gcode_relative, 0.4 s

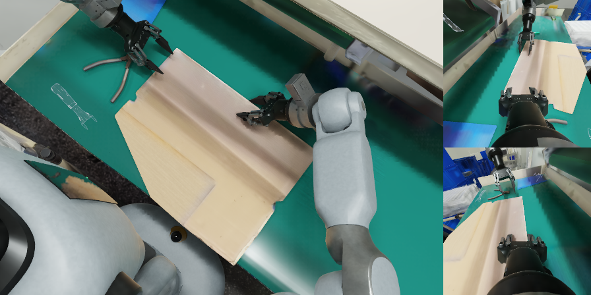R 483 -4 14, -8 69 -72, 99 -5 -15, 54. L 449 232 48, 18 -62 -76, -96 -28 0, 62. Camera 116 -206 961, 24 19 -95, 61 -79 0

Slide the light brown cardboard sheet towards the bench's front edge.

T1 G91 G1 X-16.4 Y-4.3 Z0.9 A0.1 B0.0 C-1.0 S53.8
T2 G91 G1 X-0.4 Y0.5 Z0.0 A0.0 B0.0 C0.0 S61.7
